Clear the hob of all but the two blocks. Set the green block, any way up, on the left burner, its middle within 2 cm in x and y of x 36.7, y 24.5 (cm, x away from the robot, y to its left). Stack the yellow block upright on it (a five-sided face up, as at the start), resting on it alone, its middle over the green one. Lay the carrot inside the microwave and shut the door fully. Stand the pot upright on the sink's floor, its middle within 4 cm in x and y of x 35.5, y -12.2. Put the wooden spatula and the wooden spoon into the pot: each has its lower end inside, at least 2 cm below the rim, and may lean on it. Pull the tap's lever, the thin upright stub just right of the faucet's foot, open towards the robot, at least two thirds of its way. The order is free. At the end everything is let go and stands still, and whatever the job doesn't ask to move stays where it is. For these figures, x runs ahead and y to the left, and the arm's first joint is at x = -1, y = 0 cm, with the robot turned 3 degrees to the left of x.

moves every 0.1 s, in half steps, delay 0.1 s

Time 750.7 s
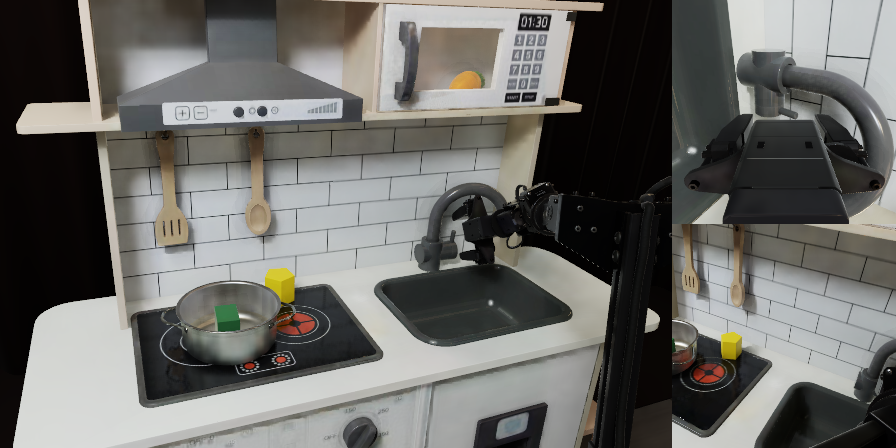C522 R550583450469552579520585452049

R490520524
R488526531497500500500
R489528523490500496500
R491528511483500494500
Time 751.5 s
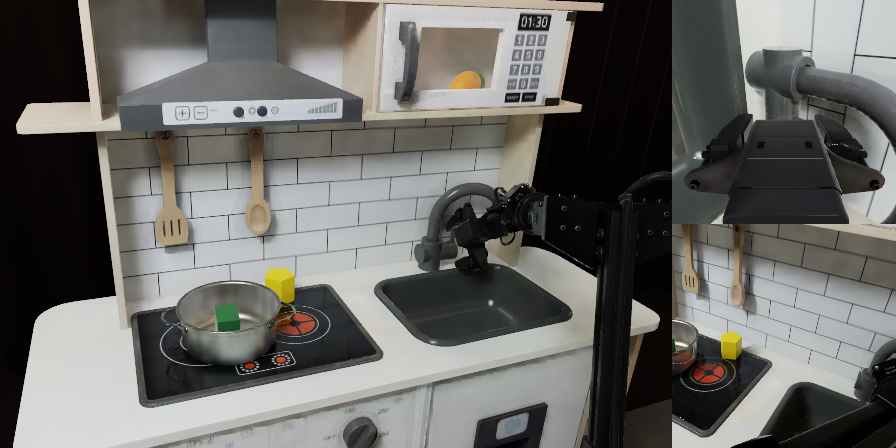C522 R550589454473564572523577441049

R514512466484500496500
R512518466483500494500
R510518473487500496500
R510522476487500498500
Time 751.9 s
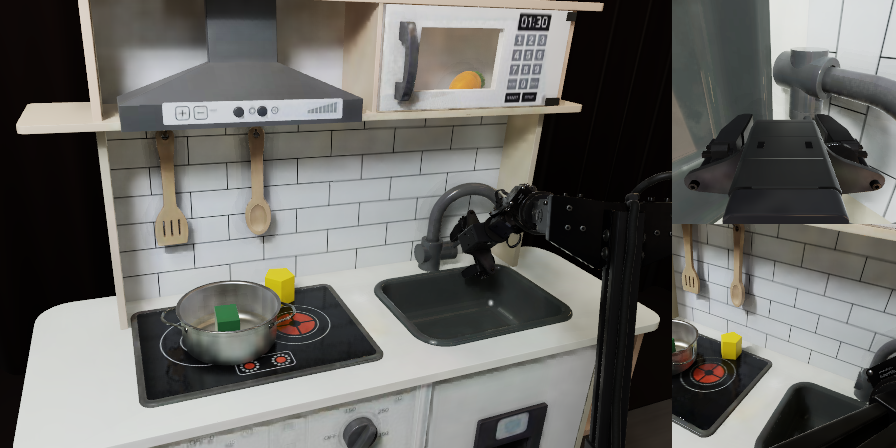C522 R551592449475571566526571434049

R507522482489500497500
R507522485492500497500
R509508480492500500500
R513496473492502500500
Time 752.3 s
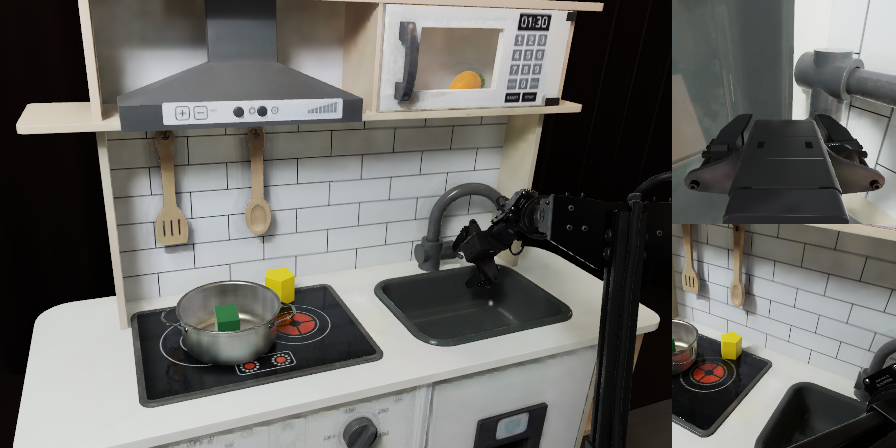C522 R552594446476574562527567431049

R514490475494502500500
R510486482
R500490494500498500500
R491496503
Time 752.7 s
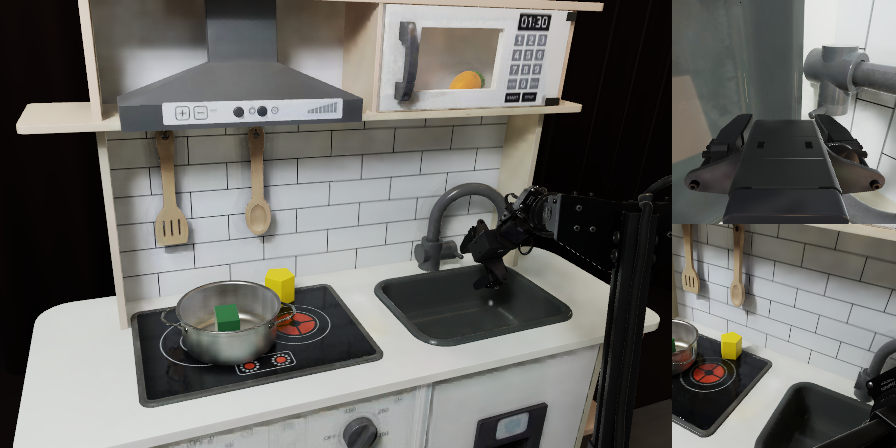C522 R554593443477576561527565429049

R494502503
R497502500
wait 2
R487488490501498499500
R479478479
R461468466499500501500
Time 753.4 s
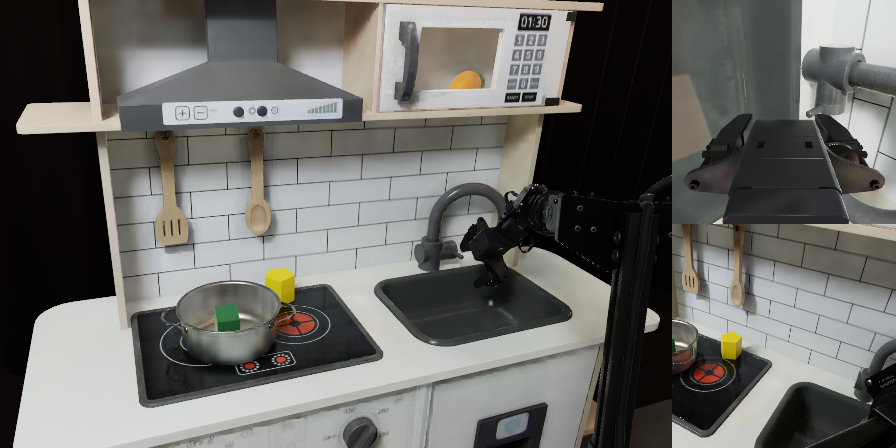C522 R553592442477576561527565429049

R448460456494504503500
R428462450487510507476
R417464450483514508476
R400478455477518511486
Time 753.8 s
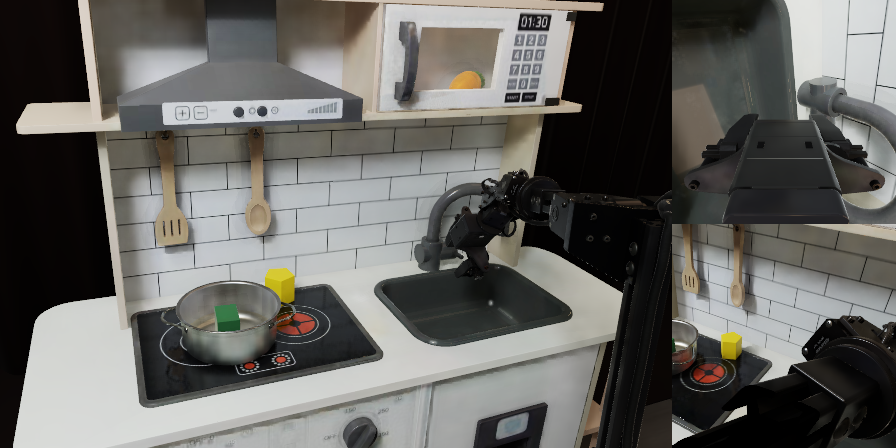C522 R543585434478579557517561422033

R391486461472524514500
R383492461467526515500
R376496459464528518500
R367496454462530521500
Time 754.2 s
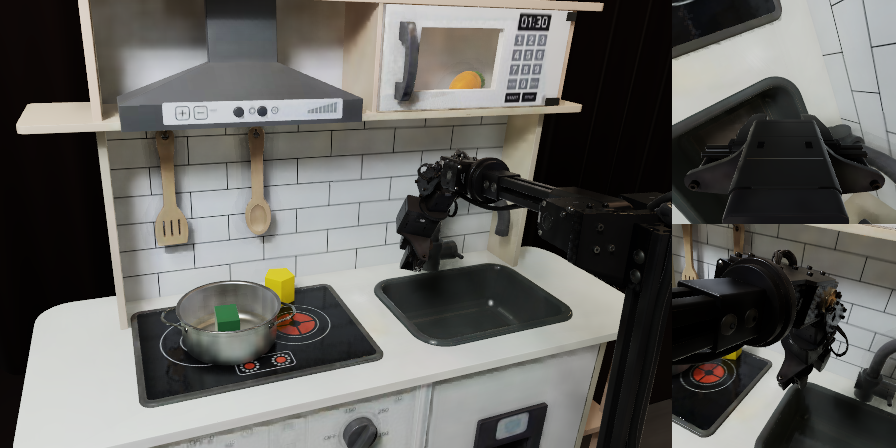C522 R523581425479587544491543410026

R365498451460532519500
R366500449460532519500
R363502449459532521500
R375500450460528519500
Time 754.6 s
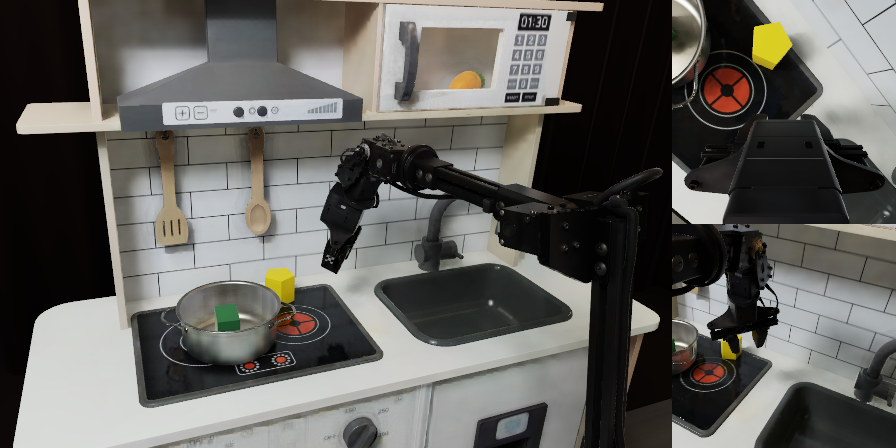C522 R498579416474593525461514409026

R386502452464522518500
R418504465476514513500
R446506477483510508500
R479504490491506503500
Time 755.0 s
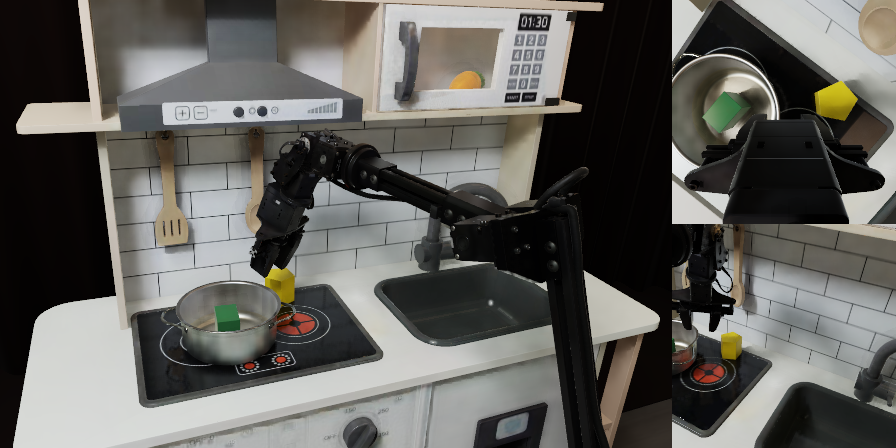C522 R479579409466593512447491416026

R499500501
hold
hold
hold
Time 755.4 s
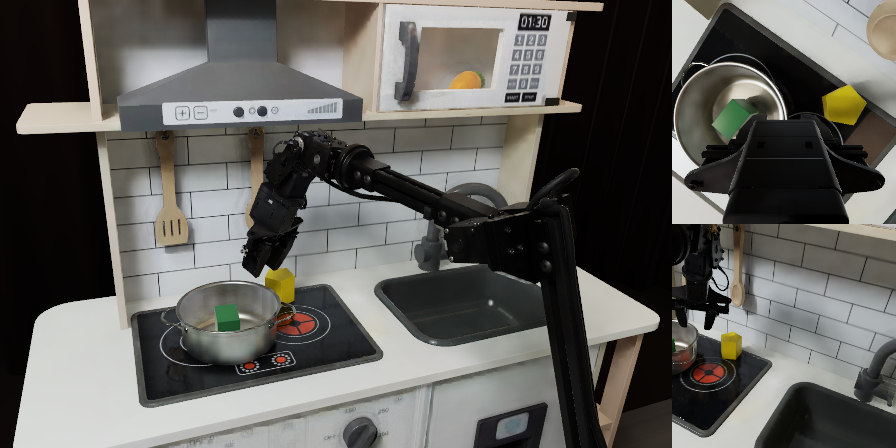C522 R478579409465593511445489417026

hold
hold
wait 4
R499512499500498500500
R494526497
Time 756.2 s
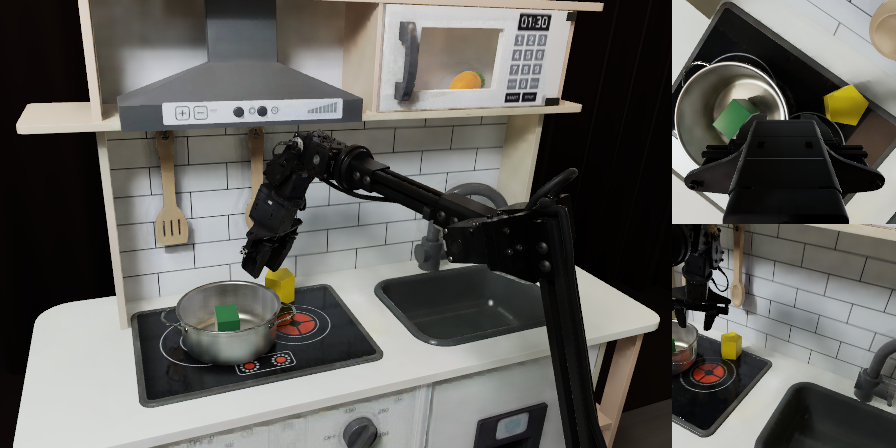C522 R478579408465593510446488417026

R493538499
R492544500
R493544499500498500500
R492544497500496500500
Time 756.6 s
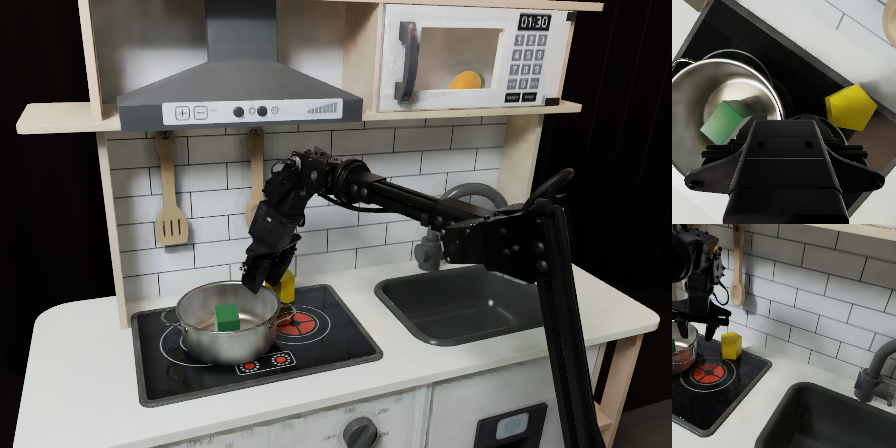C522 R477585409465593509446488417026

R490532496
R493520496
R497500500503500500474
R500490503503502500474
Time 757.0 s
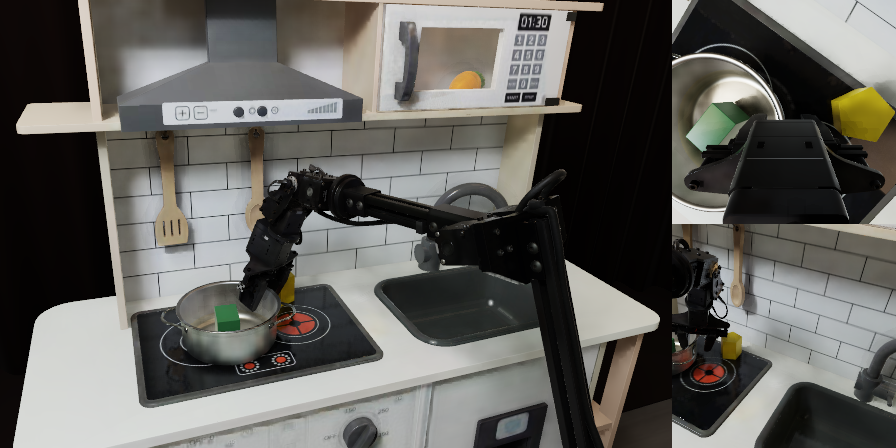C522 R477590409466594508447488416019

R500492503503502500487
R501496501503500500493
R500496503503500500493
R499496501503500500493
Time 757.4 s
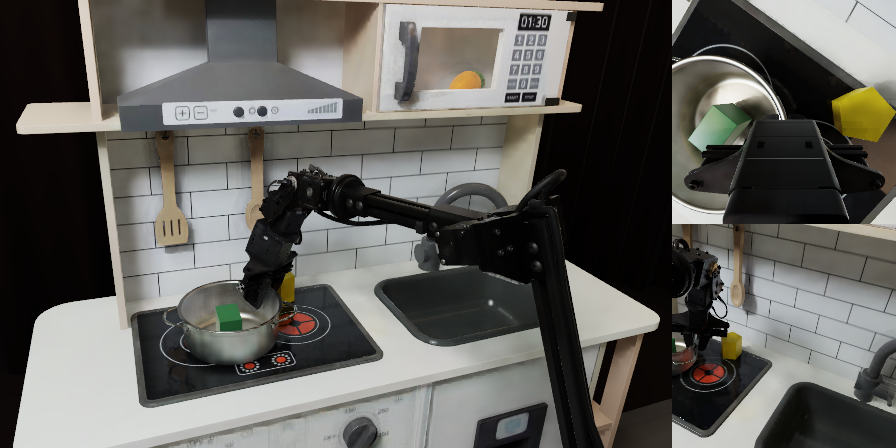C522 R477590409466594508446488416007

hold
R501496501
R503486503
R503474503504502501493
R510460504
R517450506503504500493
R534446506
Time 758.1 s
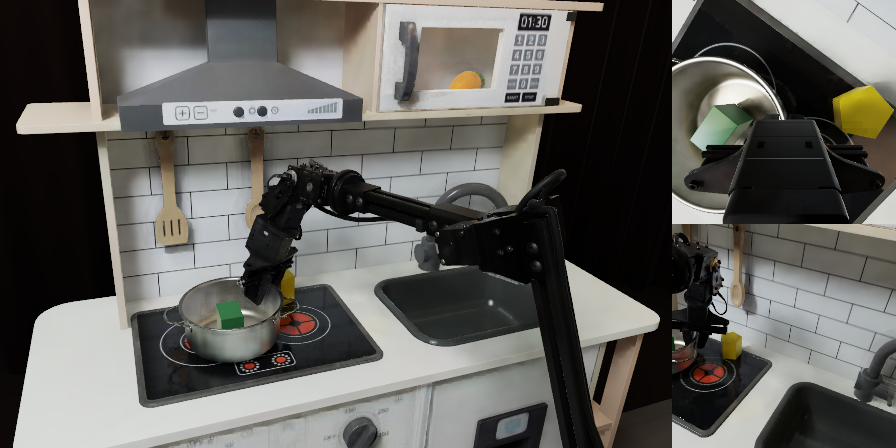C522 R477587408466594507447487416007

R549452505503500500493
R572466510
R590478518
R599488523501504504493
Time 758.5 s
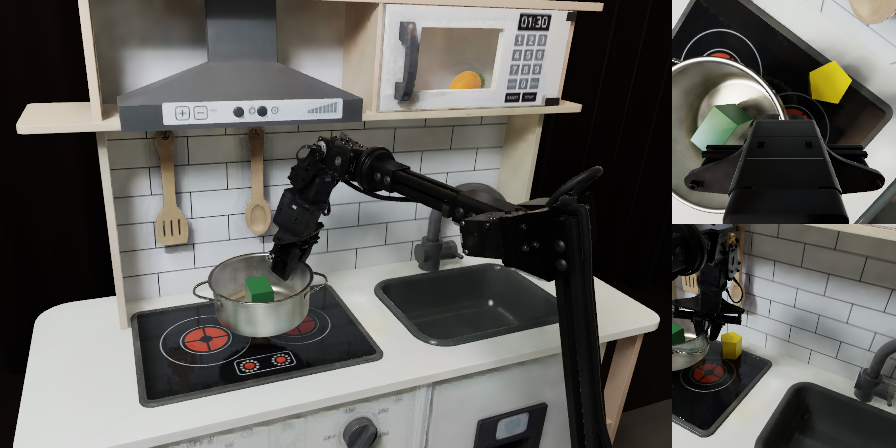C522 R487580410467594508448489415007

R602490532501504504493
R602496540500506503493
R599502546
R597506547
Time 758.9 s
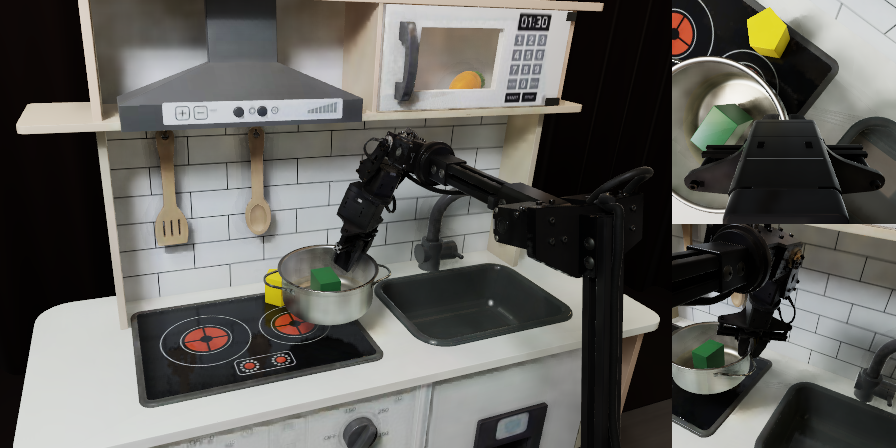C522 R507580417466594508448488416007

R599508546
R600504547
R599506546
R599510546
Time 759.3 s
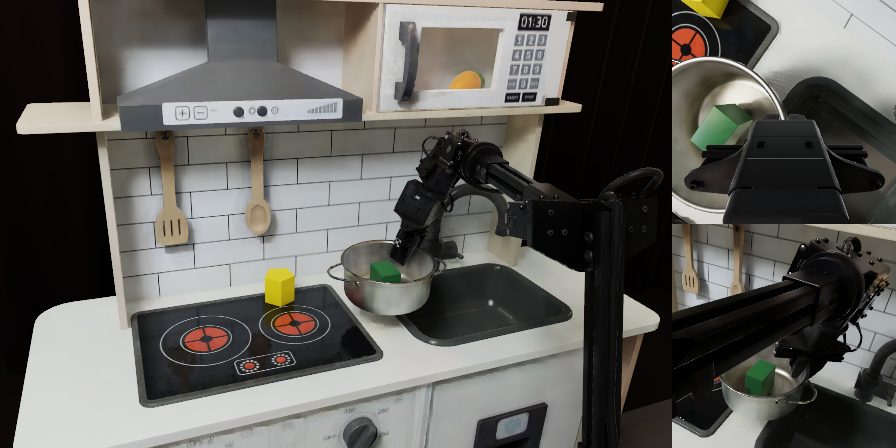C522 R526582425466594507447488416007

R599512543500504503493
R594520539
R589528536
R573540532501502501493
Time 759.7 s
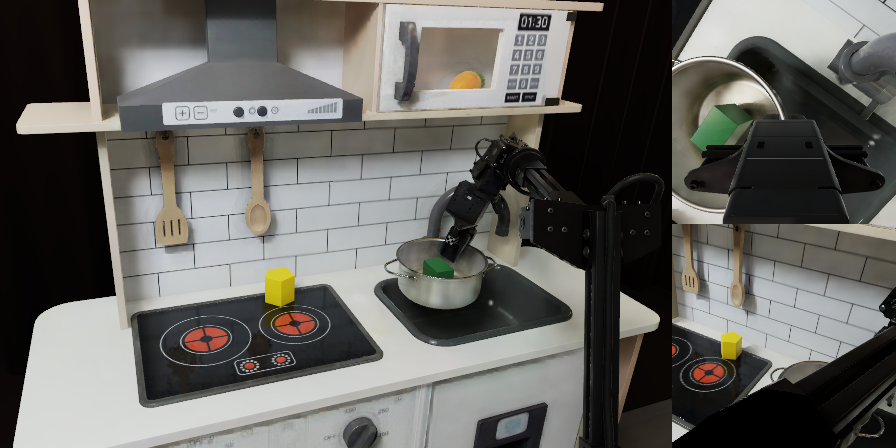C522 R544585434466594508447488416007

R558550527
R535562516
R520572509500504500493
R507564501
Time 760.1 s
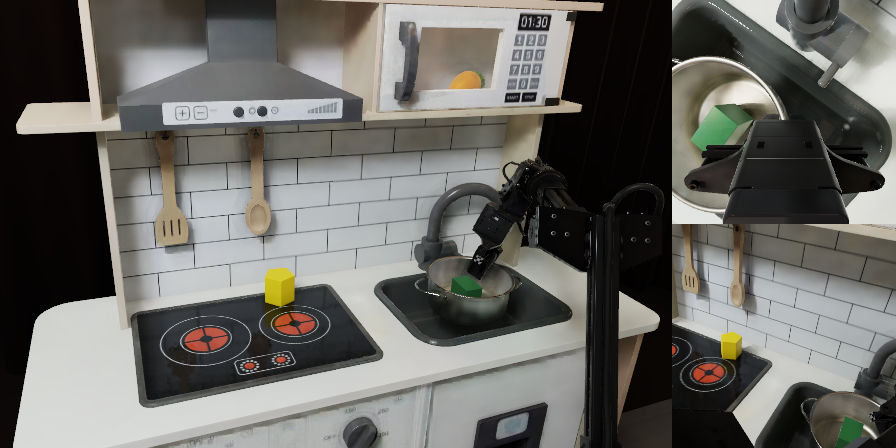C522 R554595438465594508447487416007

R501558501
R501546501
R500534500
R500522500
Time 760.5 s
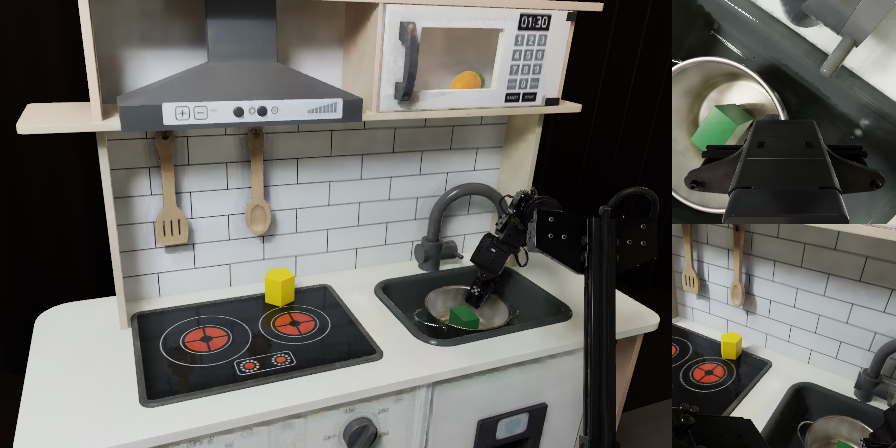C522 R555606438465594506447486417007

R501512501
R501500504
R503490506504500499493
R501492504504500499519
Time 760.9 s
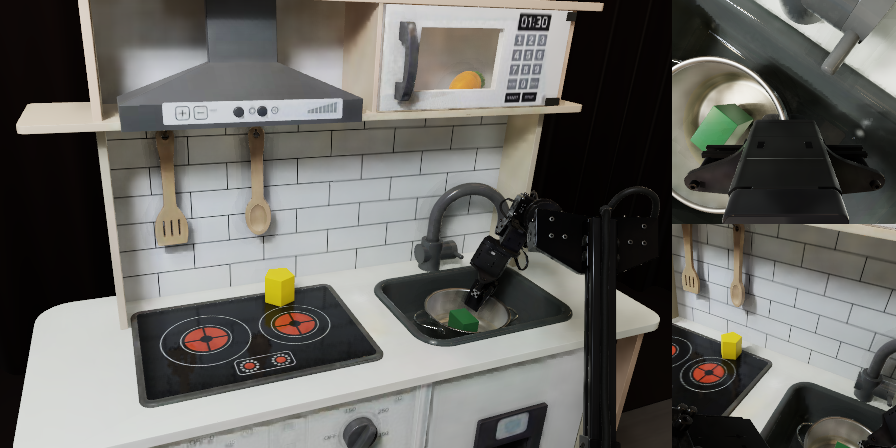C522 R554606438465593507446486417007

R501496501503500500519
R501498501503500500515
hold
hold
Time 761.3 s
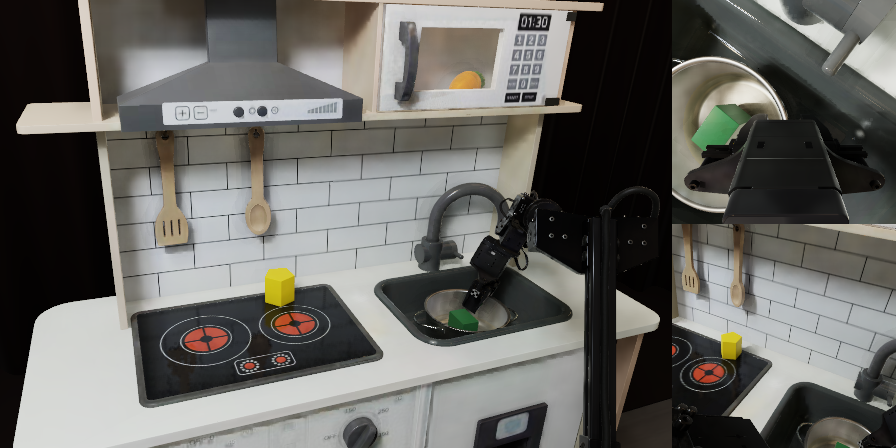C522 R554606438465593507447486417025

hold
hold
hold
hold
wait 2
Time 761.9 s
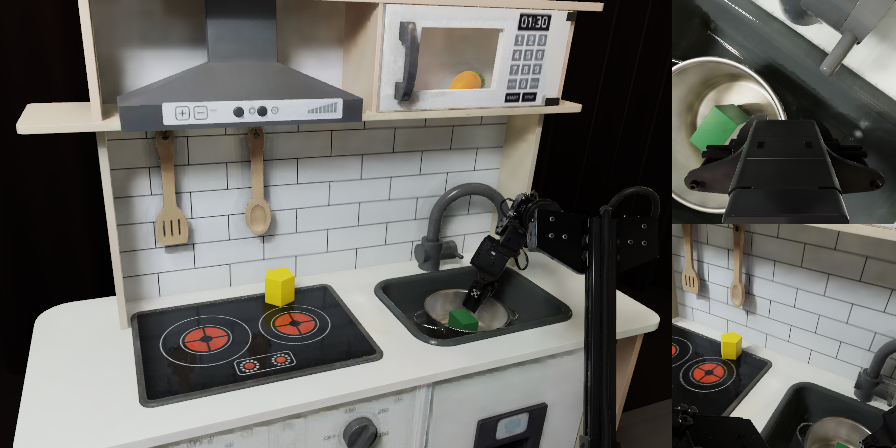C522 R555606438465593508446487417025

R501488501
R503474503501502499500
R496456499501504496500
R490442490499508496500
R486430480500522492519
R486426472499536487519
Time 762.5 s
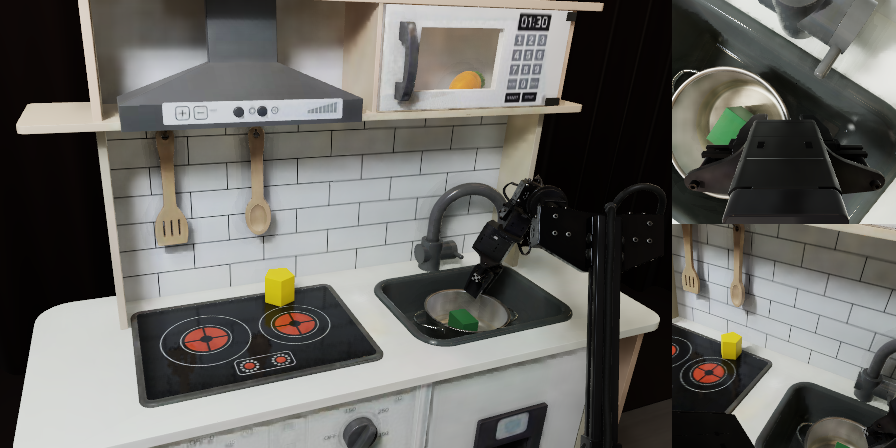C522 R554598438466593512440488421029

R479446459500548483510
R475468452503558480500
R474498450503554480500
R473518456503548483500
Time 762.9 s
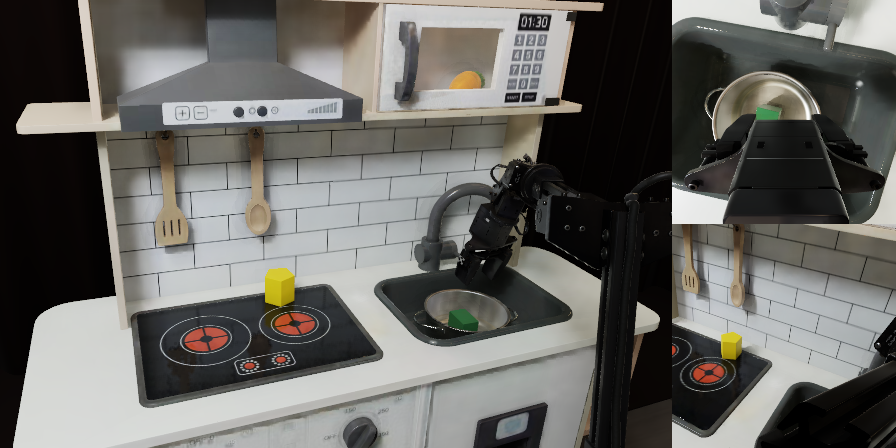C522 R551591431482596521413494450043

R482524467502532487500
R486520477501516490500
R497512489500508494500
R503504497
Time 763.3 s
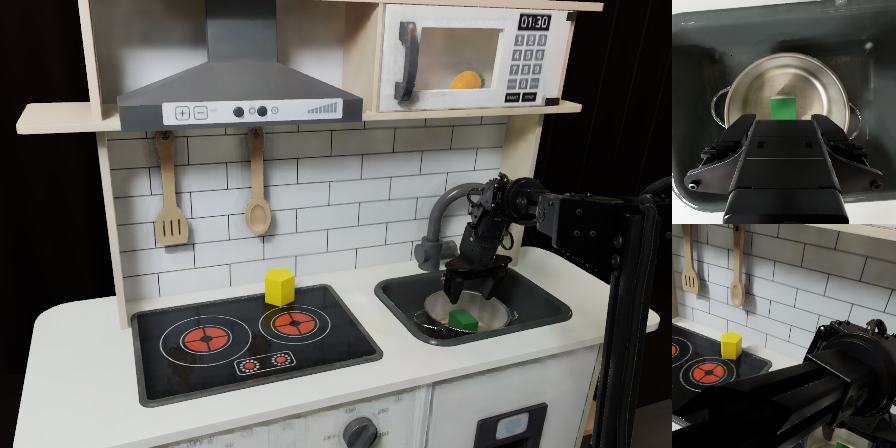C522 R548596425493597525404500471043

R503500500
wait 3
R504510499499498499500
R506520500497496500500
R506536500499494501500
R503548500
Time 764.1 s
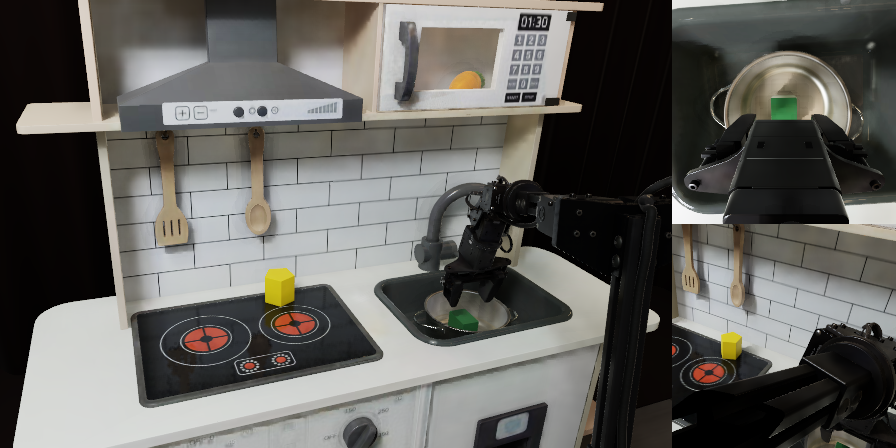C522 R549597425493596526405502468043

R497558497496498501500
R492558497496496501500
R492542497
R493526499
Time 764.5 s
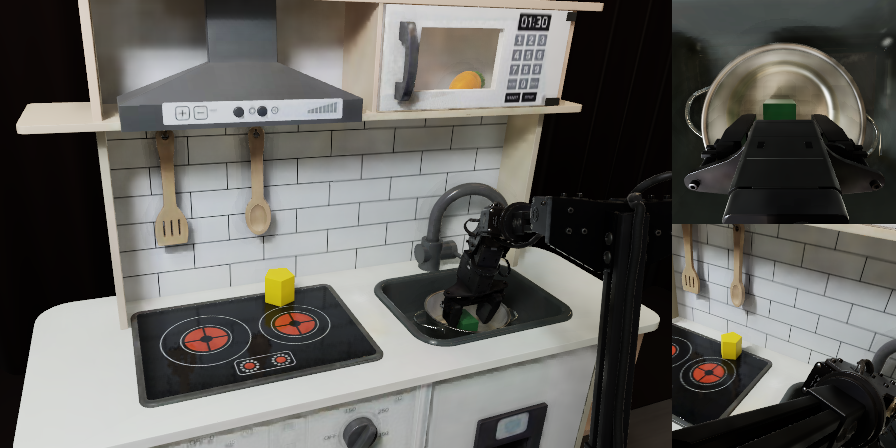C522 R549607426493597525406502467043

R497504503500500503460
R499494501501502501460
R499494501501502501470
R497498500499500501474
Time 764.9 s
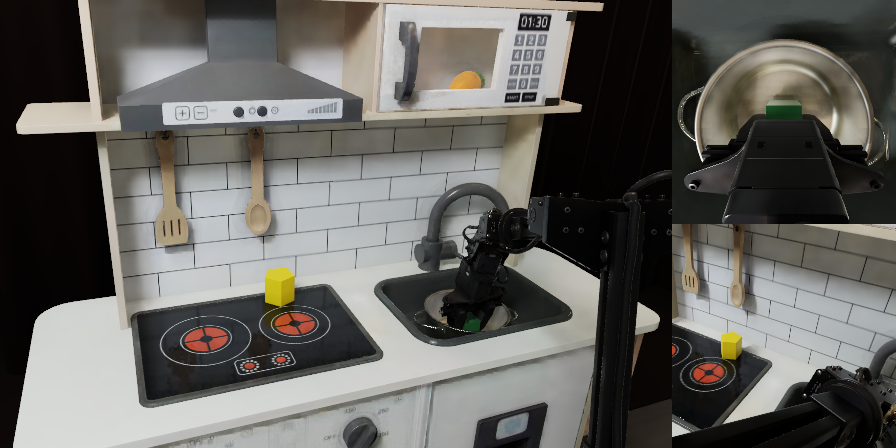C522 R549608426493597525406502466026

R497500500499500501474
R499500499499500501474
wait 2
R499482501501502501490
R500466503
R497446500
R494430500
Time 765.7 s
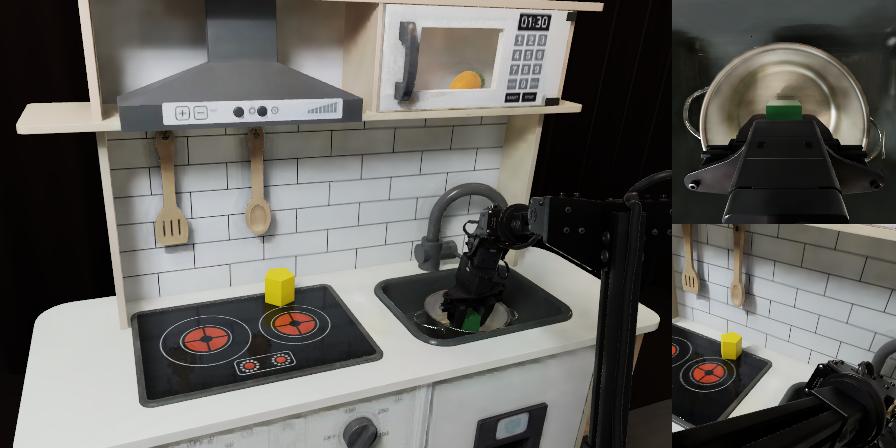C522 R549605426493597524406501466026

R476422496501498499490
R460424488501496499490
R427444474501488499490
R406468464500486497490
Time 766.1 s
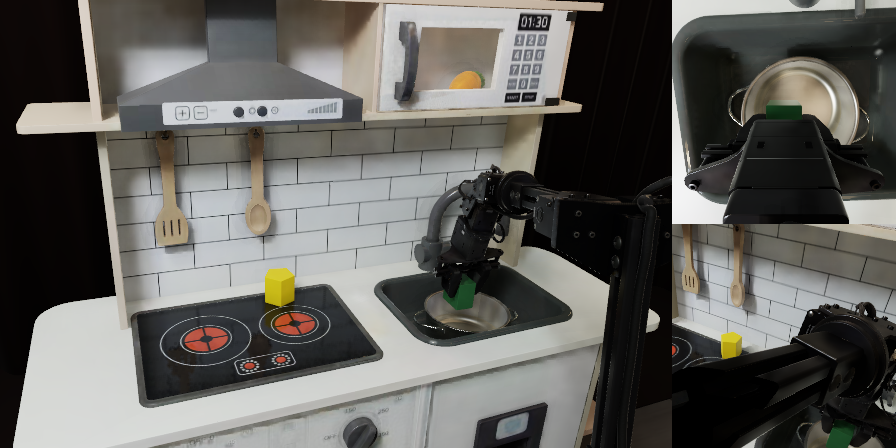C522 R543592424491597524406500466026

R382484457497482497490
R373492454500480497490
R369496455500480497490
R365496456500480497490
